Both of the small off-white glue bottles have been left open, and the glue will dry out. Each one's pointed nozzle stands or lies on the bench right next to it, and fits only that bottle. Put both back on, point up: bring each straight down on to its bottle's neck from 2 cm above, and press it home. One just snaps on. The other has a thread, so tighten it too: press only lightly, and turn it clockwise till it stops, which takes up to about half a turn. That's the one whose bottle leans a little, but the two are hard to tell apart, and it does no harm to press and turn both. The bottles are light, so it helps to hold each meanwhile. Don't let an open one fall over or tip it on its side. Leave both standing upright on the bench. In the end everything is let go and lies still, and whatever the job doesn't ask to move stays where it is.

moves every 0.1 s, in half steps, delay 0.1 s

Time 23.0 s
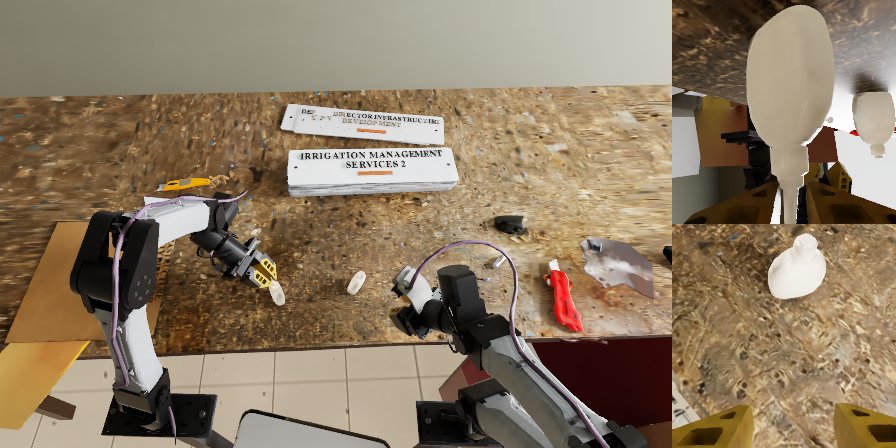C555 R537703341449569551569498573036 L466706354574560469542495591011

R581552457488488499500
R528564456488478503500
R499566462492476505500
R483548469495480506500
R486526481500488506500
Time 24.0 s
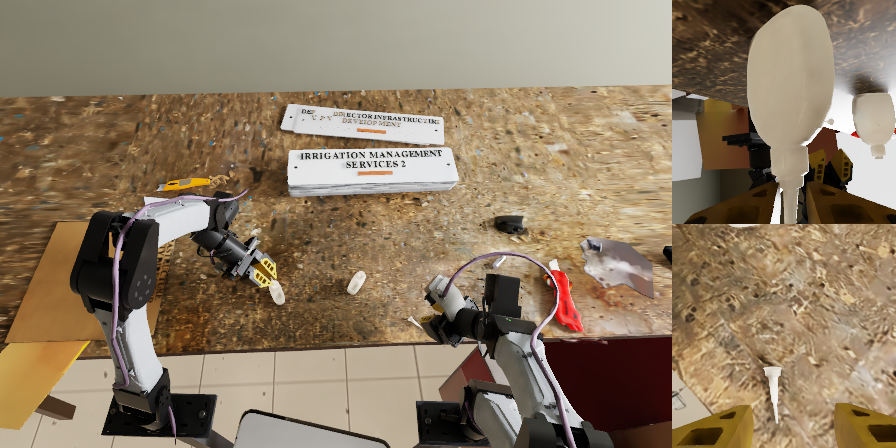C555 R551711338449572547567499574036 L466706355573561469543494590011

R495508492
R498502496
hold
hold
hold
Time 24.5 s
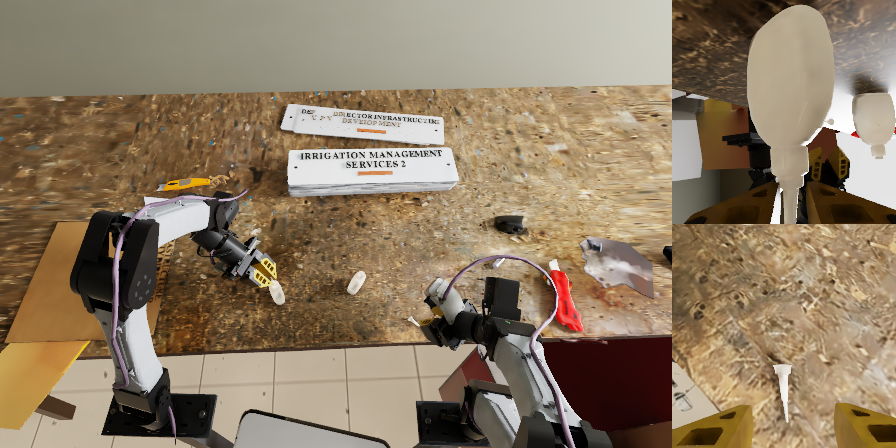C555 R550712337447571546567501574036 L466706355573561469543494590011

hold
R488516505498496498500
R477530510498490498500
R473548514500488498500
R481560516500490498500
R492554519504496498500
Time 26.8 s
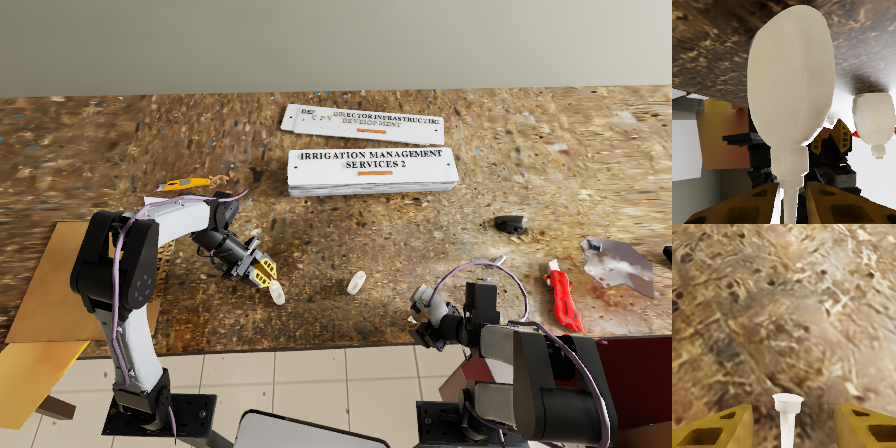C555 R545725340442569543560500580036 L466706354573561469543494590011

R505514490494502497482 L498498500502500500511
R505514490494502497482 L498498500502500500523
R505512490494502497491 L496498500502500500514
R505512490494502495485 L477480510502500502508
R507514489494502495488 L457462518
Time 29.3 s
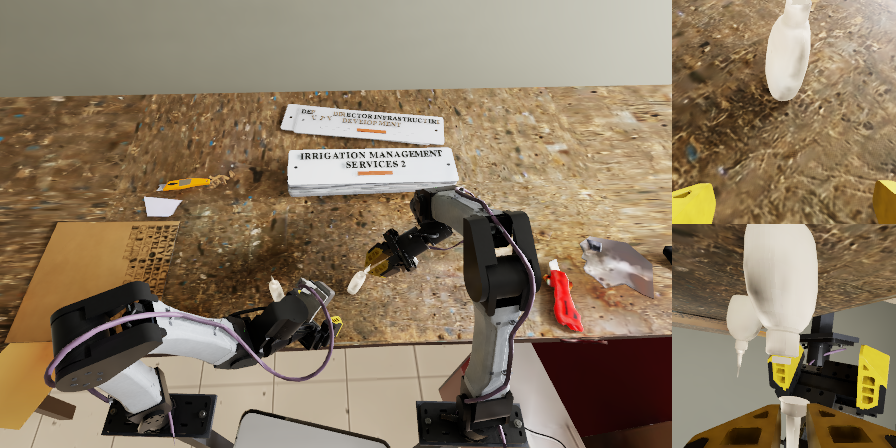C555 R518702360419551471541514410011 L496713343559554560572498431072

R483468511491510515490 L548468568571492466500
R485466513495508516490 L541454563561490467500
R485466513497508516490 L532428552547488466500
R485466511499506516490 L519412541535488467500
R487470511499506514490 L504424528526488472500
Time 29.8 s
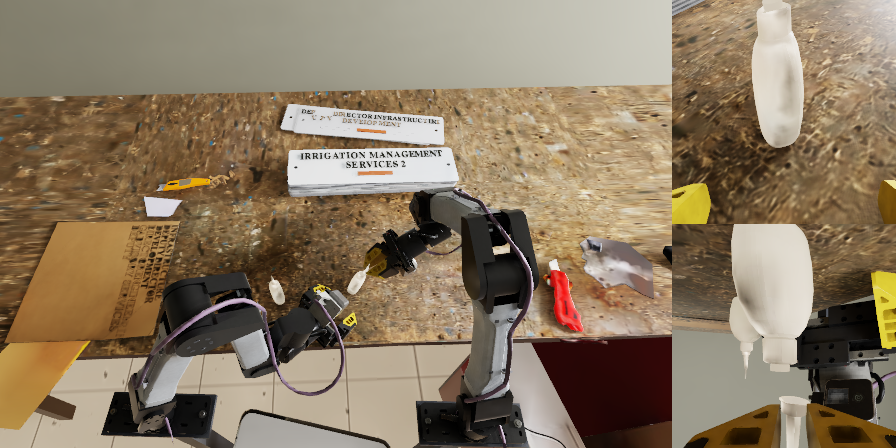C555 R517702360417548470538508408011 L505720350564533569570513430075

R491474511501504510490 L494446523518488480500
R493480509501502508490 L492458521515488485500
R496488504 L490466519511488487500
R498494500 L491472515509490489500
L493480511507494491500
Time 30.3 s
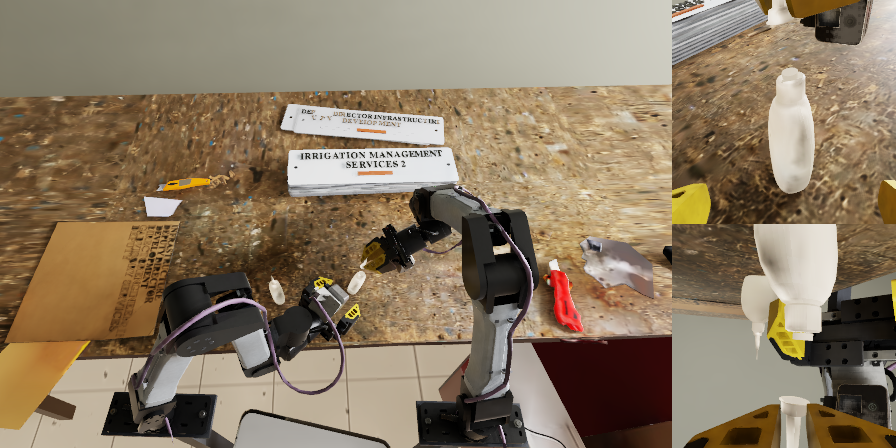C555 R516698362414543472535510407011 L505714352564523573572513432075

L495488506503496494500
L496496502
L496502500
L498506500
L498506500
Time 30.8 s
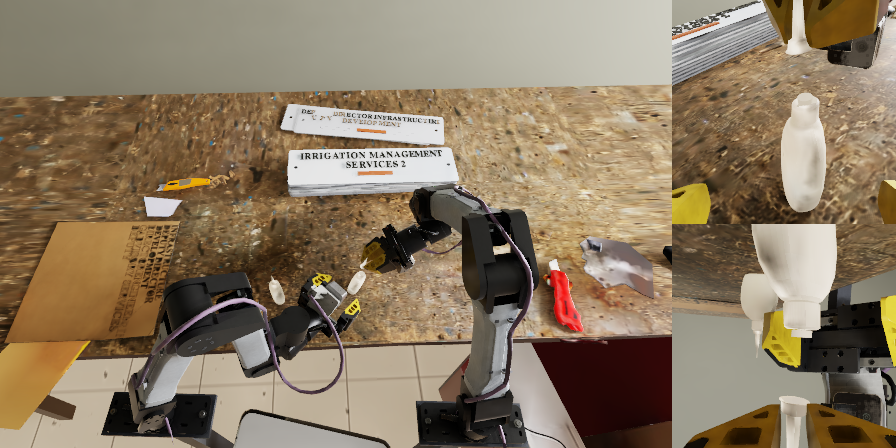C555 R516698362414543472535509407011 L505711353563518575575512435075

L498506498
L498506498
L500506498
L500506498
L500504498
L500504498
R500502496 L515522511502510498500
R500502494 L528538526505520494500
R500508494 L545538538507524491500
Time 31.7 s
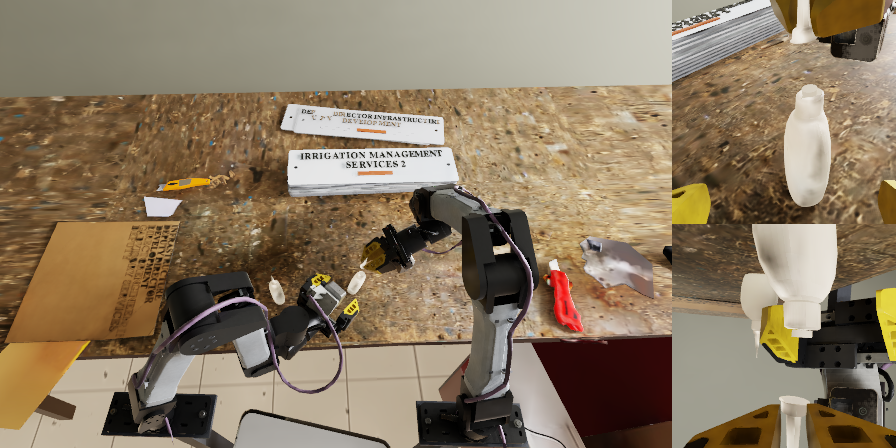C555 R515698362414543472535510407011 L505714354563520575574512434075

R500514496 L559514539511528487500
R500518496 L562482527513524487500
R500520498 L551486516509518493500
R500524498 L535490505508512497487
R500526498 L522492500506508500487
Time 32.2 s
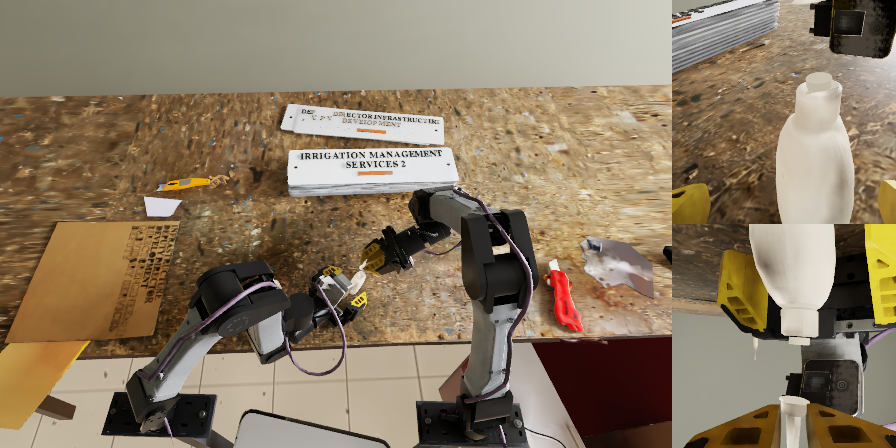C555 R515699361414543472536510407011 L512719362571514569568510427072

R502524498 L514496499504506502492
R502522498 L510496501
R502520498 L510496501
R502520496 L508494501
R502520496 L508494501
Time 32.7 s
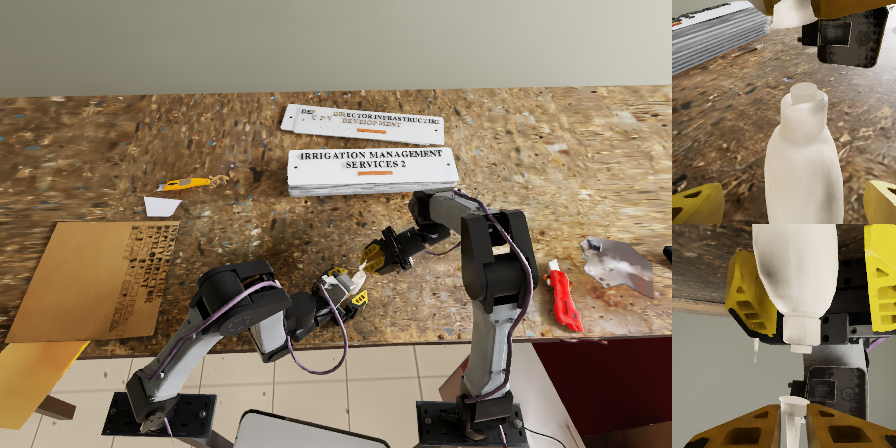C555 R515700361414543472536511407011 L513719362573514567566511426062

R502516498 L506496501
R500510500 L504498502
hold
hold
hold
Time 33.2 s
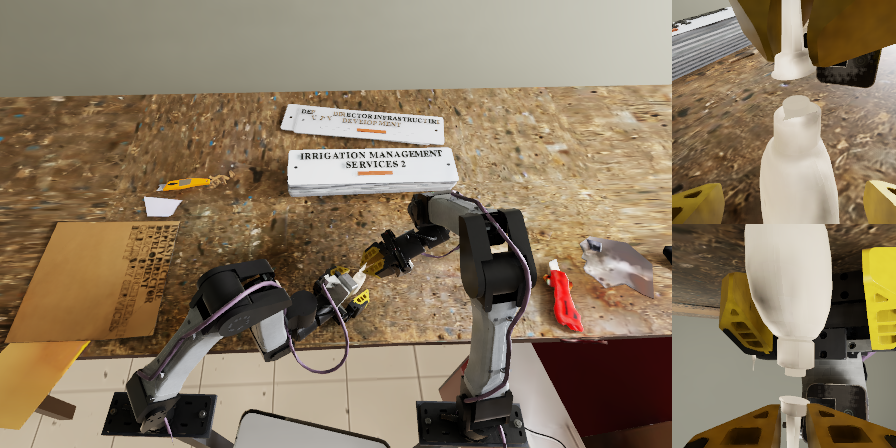C555 R515703361414543472536511407011 L514718362574513567565512425062

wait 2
R500502500 L500500498500500500495
R502504500 L500500498500500500495
R502506500 L500502498500500500493
R500510500 L500500498500500500495
R500512500 L500500498500500500493
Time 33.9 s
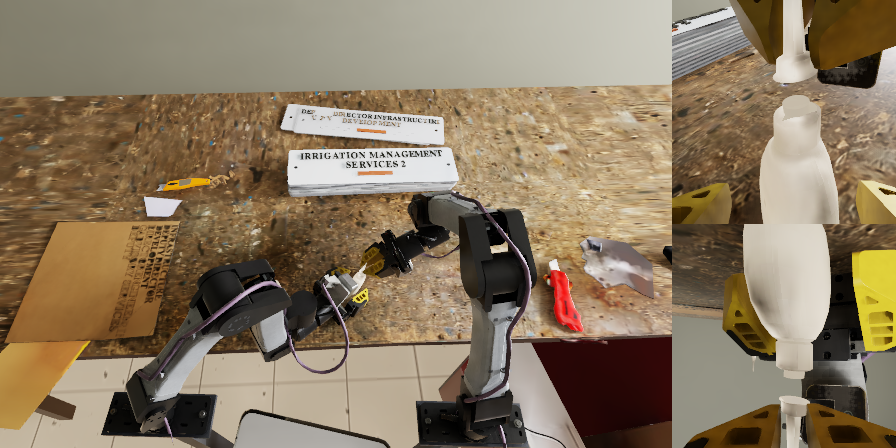C555 R515703361414543472536510407011 L514718362574513566565512425055

R500512500
R500512500 L500500498500500500489
R500512502 L500500498500500500491
R502516502502500498490 L500500498500500500475
R504518500502500496490 L500500498500500500479
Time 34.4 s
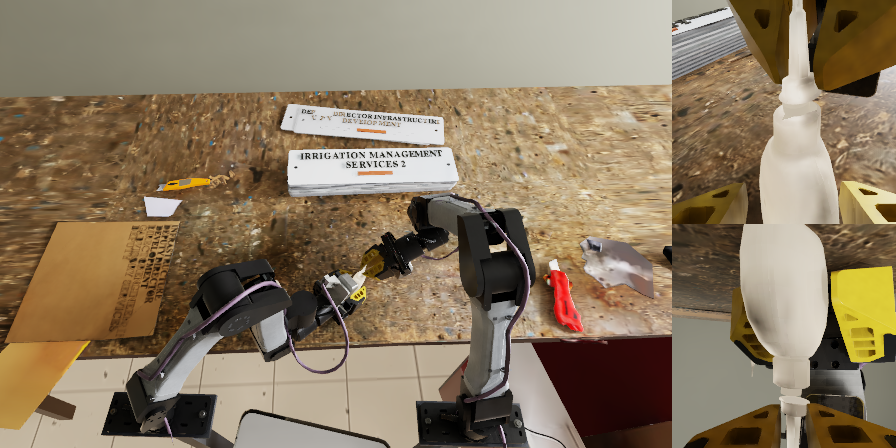C555 R515705361414543472536510407011 L514718362574513566565512425036

R506520500501498494490 L500502500500498500489
R508522497499498492490 L498506500500498498492
R508520497499498492490 L498506502500498498492
R508520497499498492490 L498504502500498500492
R508520497499498492490 L498506502
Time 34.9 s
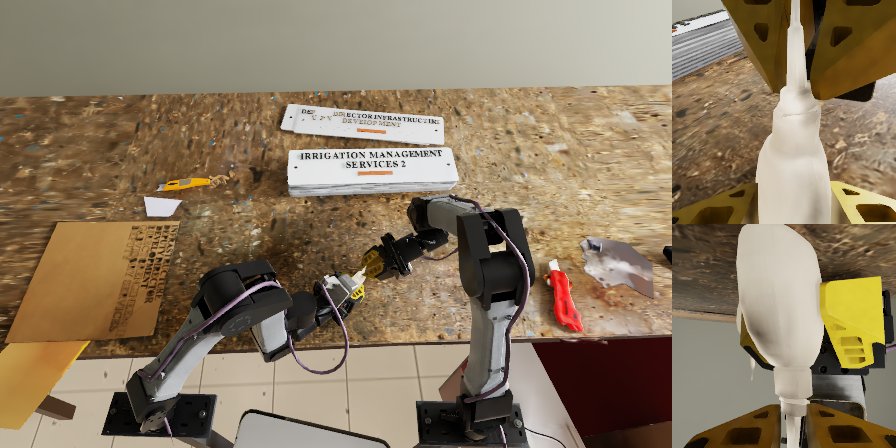C555 R515706361414543472536511407011 L514718361574512566565512425028

R508520497499498492490 L498506502
R508520497499498492490 L498506502
R508520497499498492490 L498506502
R508518497499498492490 L498504502
R506518498500498494490 L498504502
R506518498500498494490 L500504502
R506518498500498494490 L500504502
R506518498500498494490 L498504502
R506518498499498492490 L498504502
R506516498499498492490
R506518498499498492490
R506518498499498492490 L500504500
R506516498499498492490
R506516498499498492490
R502508498500498496490
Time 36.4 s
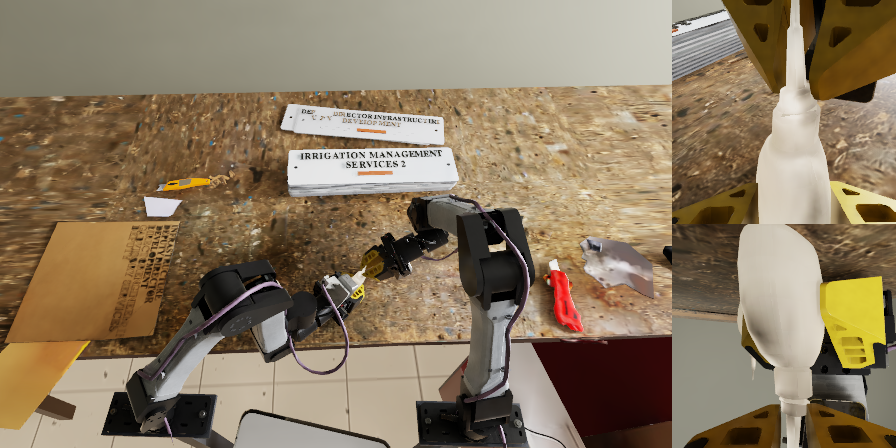C555 R515706361414543472535511407011 L514718362574512567566512425028

R500498500500500500490
R500498500500500500514
R500498500500500500510
R502494500500500500524
R500482502499502506515 L500504498
R502466506499502508519 L498504498
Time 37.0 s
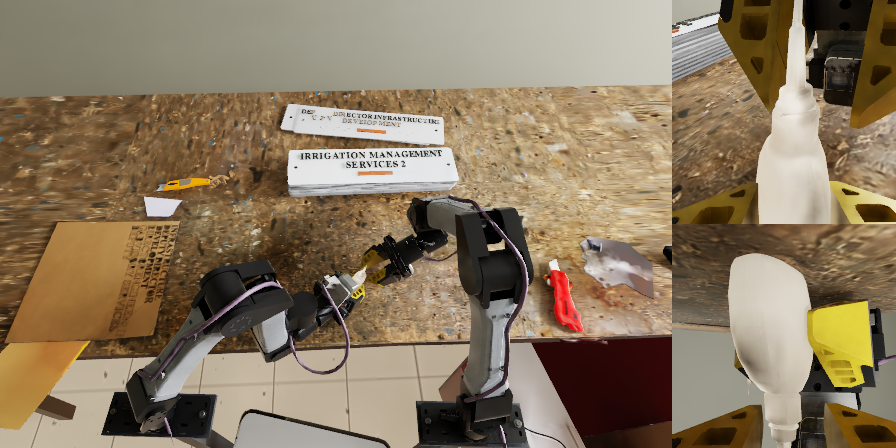C555 R516709360417547471537509408031 L514718362573512567566512426028

R507456507499504510510 L498504498
R515446513513492509505 L500504496
R522436518527484508500 L500504496
R524432518557456505500 L500504496
R521434508576432502500 L500504498
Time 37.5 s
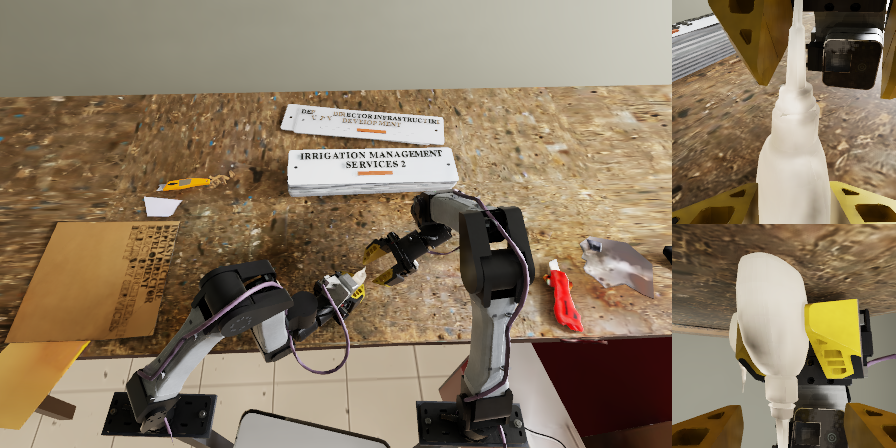C555 R520706362420551470543514411045 L514718362573512567566512426028

R514438501590410501500 L498504498
R507442491596396500500 L500504498
R497446482594384500500 L500504498
R493446483594380500500 L498504498
R489442487592374500500 L498504498
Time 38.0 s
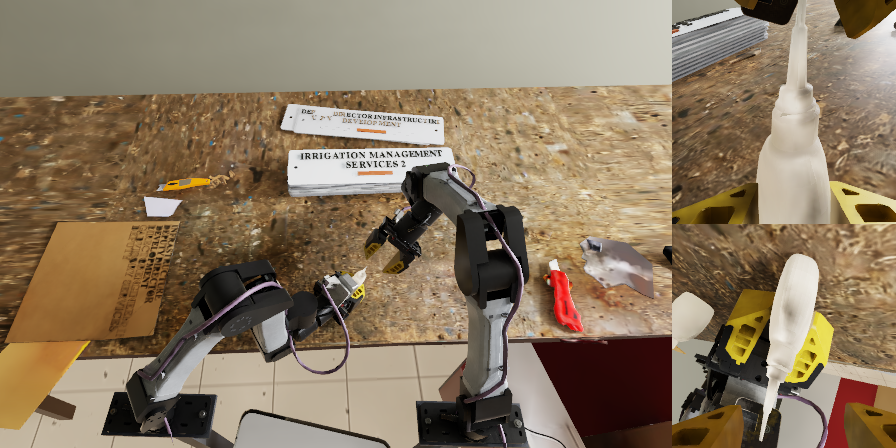C555 R522702363444574463582545464045 L514718362573512567566512426028

R489436491591372503500 L498504498
R488432495587368503500 L498504498
R486432497580364501500 L498504498
R482434497574362498500
R478436498570358494500
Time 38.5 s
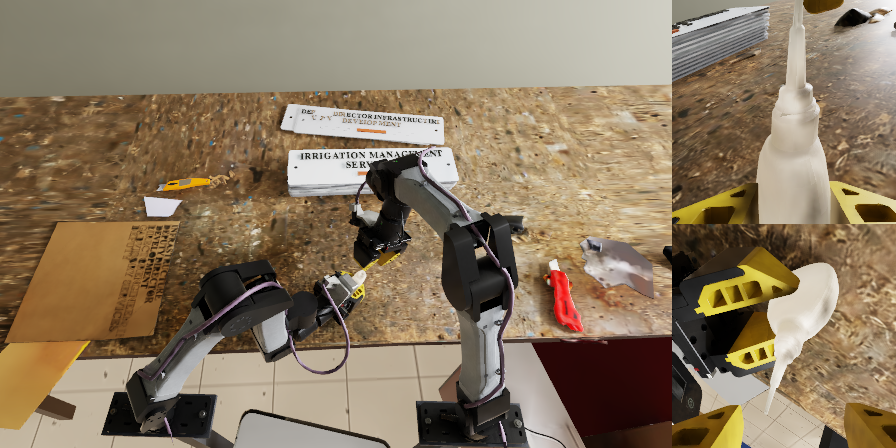C555 R520699361478593471576535555045 L514718362573512567566512426028

R478446500562366493500
R478454506556374493500
R487472507542406497500
R491488509530434500500
R491498511519462506490
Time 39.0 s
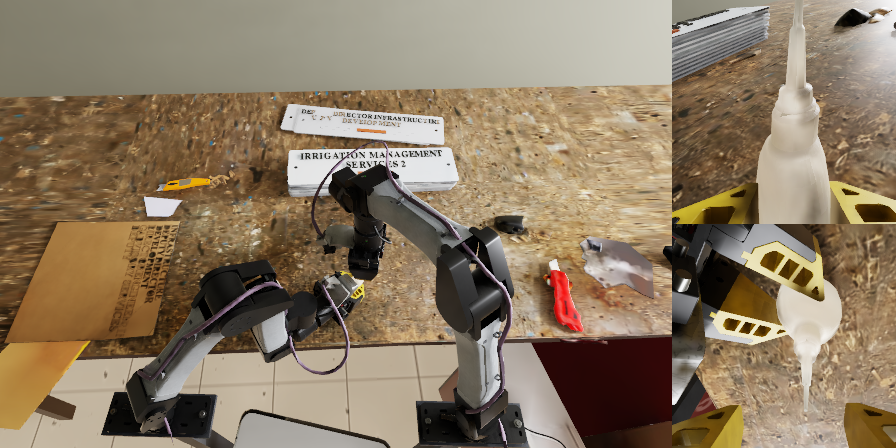C555 R517698359504600492517508598045 L514718362573512567566512426028

R487500509513478511490
R481500508511486515490
R478502504509492517495
R476500504507494517495
R474488504508494519500
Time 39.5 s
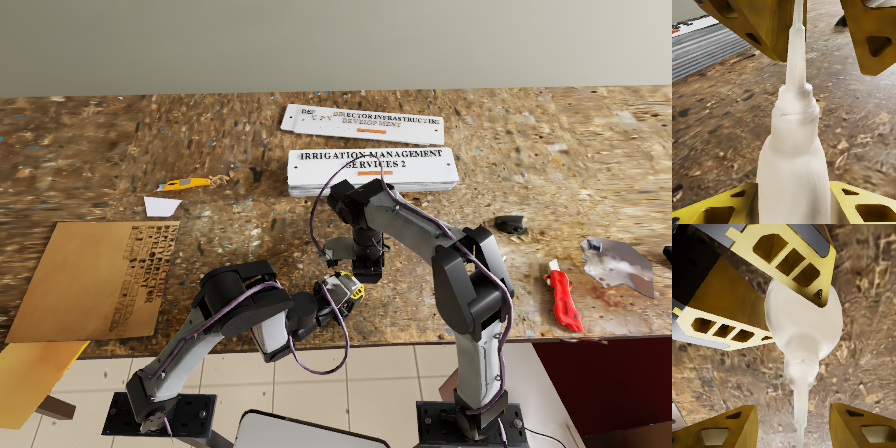C555 R519705360509600496506504600031 L514718362573512567566512426028

R474476504508496519500
R474472502505496518500
R476468500505496518500
R478466498503496516500
R478466498503496516500
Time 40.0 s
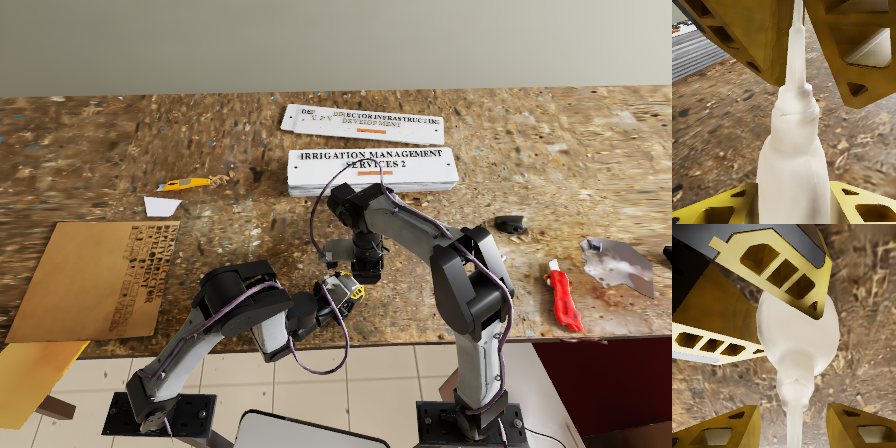C555 R519707361507600498505502600030 L514718362573512567566512426028

R480468498503496514500
R482472497503498512500
R486482499501498510500
R492492501
hold
